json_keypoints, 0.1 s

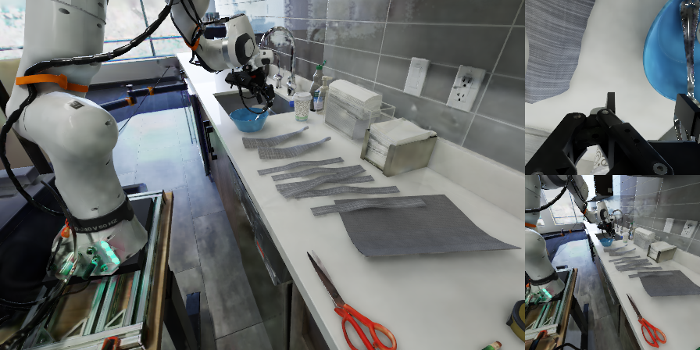R 515 517 132, 31 18 -93, -48 88 1, 60. Camera 275 -537 475, 16 82 -55, 97 -22 -4
{"arm": {"points": [477.2, 494.5, 244.0, 534.1, 481.4, 131.7, 495.7, 552.0, 132.8]}}

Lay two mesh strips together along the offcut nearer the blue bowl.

{"arm": {"points": [490.8, 402.8, 243.9, 533.3, 380.2, 126.7, 506.0, 456.3, 130.1]}}
